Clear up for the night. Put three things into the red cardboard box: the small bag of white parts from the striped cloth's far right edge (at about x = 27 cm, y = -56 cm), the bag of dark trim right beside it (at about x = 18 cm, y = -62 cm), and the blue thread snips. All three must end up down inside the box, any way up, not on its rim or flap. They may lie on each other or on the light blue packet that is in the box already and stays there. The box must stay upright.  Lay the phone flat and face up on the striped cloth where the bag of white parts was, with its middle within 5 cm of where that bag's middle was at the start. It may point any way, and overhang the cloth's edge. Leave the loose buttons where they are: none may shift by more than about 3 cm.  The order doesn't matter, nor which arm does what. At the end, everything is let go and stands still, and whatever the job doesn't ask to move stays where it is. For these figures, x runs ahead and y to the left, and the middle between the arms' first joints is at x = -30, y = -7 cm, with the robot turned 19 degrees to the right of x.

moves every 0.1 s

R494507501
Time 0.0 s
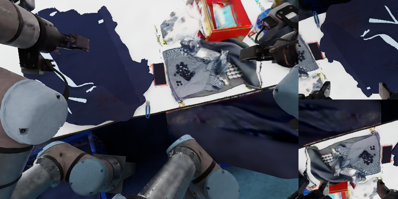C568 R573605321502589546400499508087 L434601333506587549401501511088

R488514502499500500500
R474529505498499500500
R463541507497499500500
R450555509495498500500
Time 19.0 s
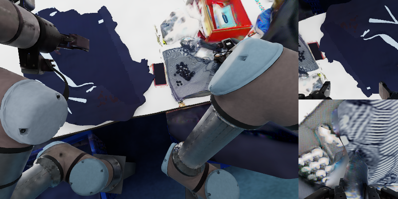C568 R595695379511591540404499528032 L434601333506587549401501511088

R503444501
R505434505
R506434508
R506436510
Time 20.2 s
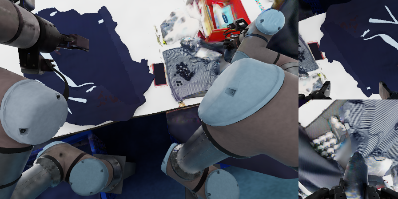C568 R597669382511591541404499528032 L434601333506587549401501511088

R501497502
R500498501
hold
hold
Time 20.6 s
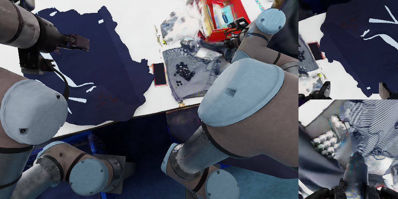C568 R597668382511591541404500528032 L434601333506587549401501511088

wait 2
R502499509500499499490
R506498518
R512494537501496498490
R517493553501495498490
R523490571501493497490
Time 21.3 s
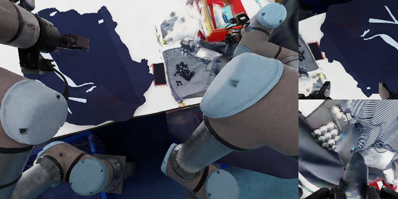C568 R600667390512590542403501525032 L434601333506587549401501511088

R527488584502492497490
R529488593502491497490
R531489598502490496490
R530492601502490497490
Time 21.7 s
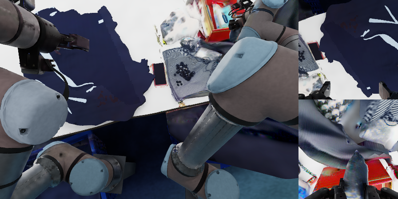C568 R607663411512589544402504518032 L434601333506587549401501511088

R530495603502490497490
R530500604502490498490
R529504604502490498490
R528511600503490498490
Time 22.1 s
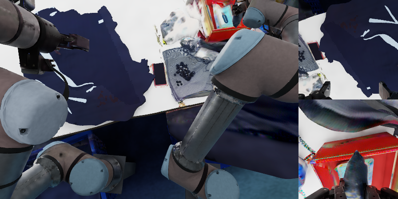C568 R615662436510588547401506510032 L434601333506587549401501511088

R526517597503490498490
R522531583502492499490
R518543570501494499490
R512553551500496500490
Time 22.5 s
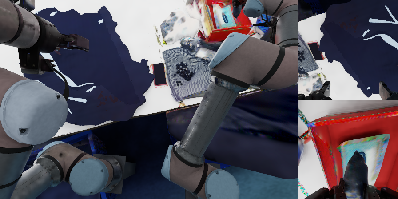C568 R621667457508587549400507503032 L434601333506587549401501511088

R508559537
R504554524
R502548516
R501539510
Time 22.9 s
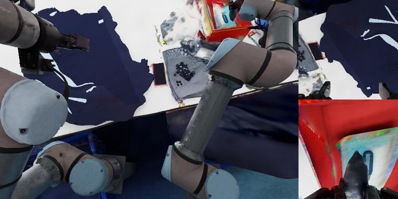C568 R622679464507587549400507502032 L434601333506587549401501511088

R501533507
R501524504
R500517503
R500511502500500500529
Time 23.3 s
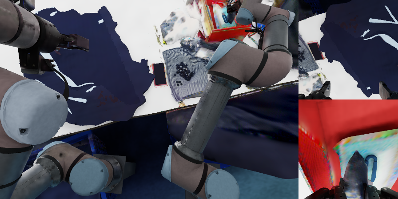C568 R622685466507587549400507502032 L434601333506587549401501511088

R500507501500500500529
R500507500500500500529
R500506500500500500529
R500505499500500501528
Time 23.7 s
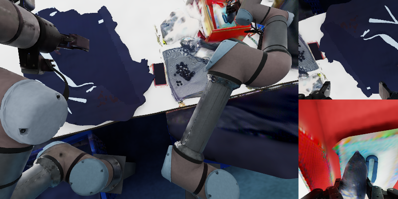C568 R622686466507586550400508502054 L434601333506587549401501511088

R500504499500500501513
R500502499
hold
hold
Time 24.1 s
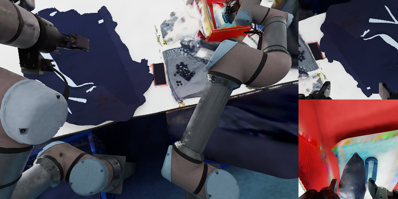C568 R622687466507587550400507501061 L434601333506587549401501511088

hold
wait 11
R499489498
R499480495
R497462488
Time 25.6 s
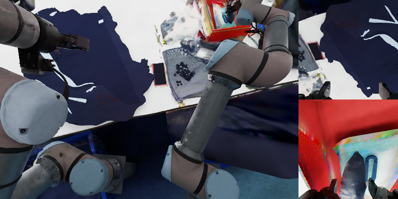C568 R622684466507586550400507502061 L434601333506587549401501511088

R496447482
R489442468
R483442456
R471455438
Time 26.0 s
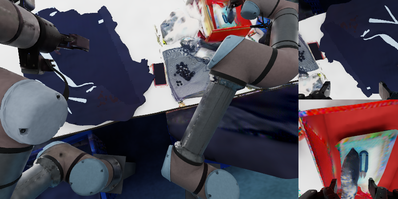C568 R620671459507586550400507502061 L434601333506587549401501511088

R461467425
R454480413
R450490406
R450498407498492498500
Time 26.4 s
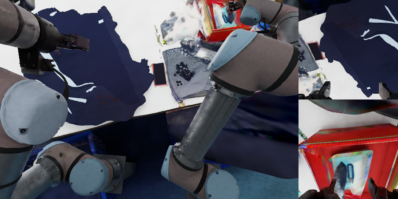C568 R610664440507586550400507501061 L434601333506587549401501511088

R452503410497483496500
R455508415496470493510
R459511419495461491510
R462514422494454490516
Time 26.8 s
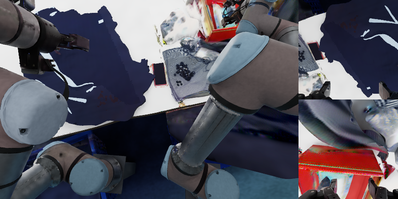C568 R599665419501588548403512480064 L434601333506587549401501511088

R464517423494450489516
R465519424493449489516
R466519425493449489512
R469518433494454490512
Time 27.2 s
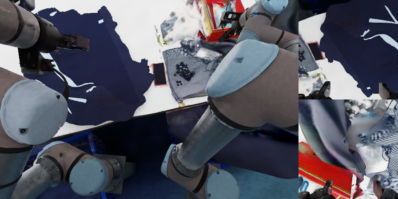C568 R590668401491591541421518442078 L434601333506587549401501511088

R472516440495459491509
R478513452496468493508
R483511463497475495505
R489508475498484497500
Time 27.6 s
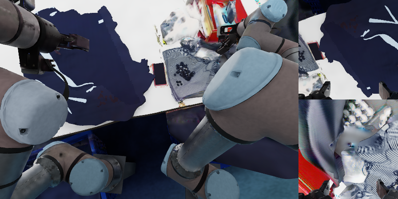C568 R585671389486593534443520421086 L434601333506587549401501511088

R494506485498490499500
R497504492499495499500
R498503496
R499503497
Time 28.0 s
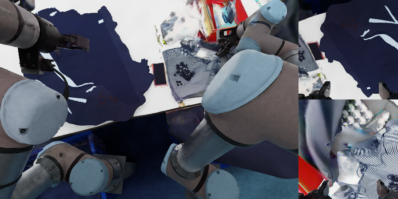C568 R584672387485593532448520417087 L434601333506587549401501511088

R499502498
R499502499
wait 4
R498511503
R495521507500501501500
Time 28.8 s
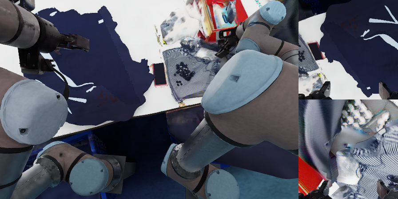C568 R583673387485593532448521417087 L434601333506587549401501511088

R491539512500502501500
R488553516500503501500
R488555517500503500500
R488552516
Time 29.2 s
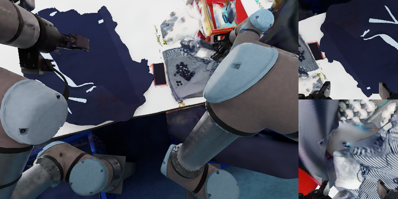C568 R581683390485593533446520418087 L434601333506587549401501511088

R490546514
R492540512
R494536511
R495533511
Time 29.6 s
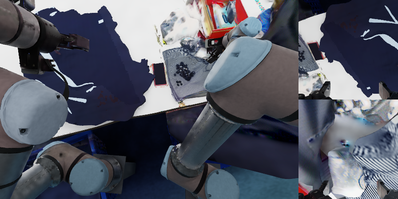C568 R579693393486593533446521419087 L434601333506587549401501511088

R495530510
R496528510
R497520507
R499513505
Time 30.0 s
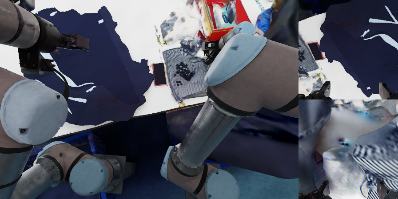C568 R578700395486593533446521419087 L434601333506587549401501511088

R499508503499501500460
R500504501499501500460
R500503501499501500460
hold
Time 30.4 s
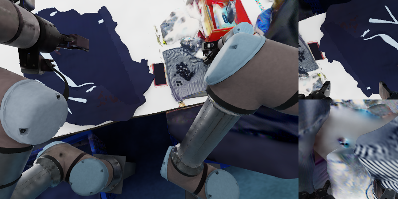C568 R578701396486594533445520419071 L434601333506587549401501511088

R500501500500500501460
R500501500500500501460
R500501500500500501460
R500500500500500500460
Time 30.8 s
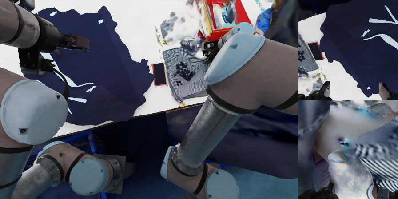C568 R577701396486594533445520419065 L434601333506587549401501511088

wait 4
R500490497
R498481494
R497467491
R496454490
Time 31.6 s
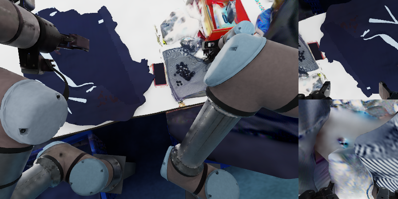C568 R577698395486594532445520419065 L434601333506587549401501511088

R496441495
R497430500
R498426506
R499425510
